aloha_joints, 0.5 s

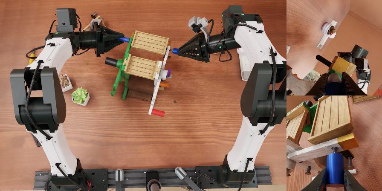R joints -1 124 97 -66 -64 -60, 406 -113 149, 1 90 -43, 83 -25 -49, 19. L joints 0 122 85 -20 71 -61, 464 94 147, 18 -95 -27, 49 -15 86, 15. Camera 27 19 880, 30 0 -95, -3 -100 -1
[-0.004, 2.134, 1.482, -0.348, 1.248, -1.059, 0.16, -0.022, 2.156, 1.685, -1.153, -1.120, -1.050, 0.21]

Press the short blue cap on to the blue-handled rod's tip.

[-0.004, 2.134, 1.482, -0.347, 1.246, -1.060, 0.09, 0.018, 2.145, 1.670, -1.067, -1.122, -0.952, 0.00]
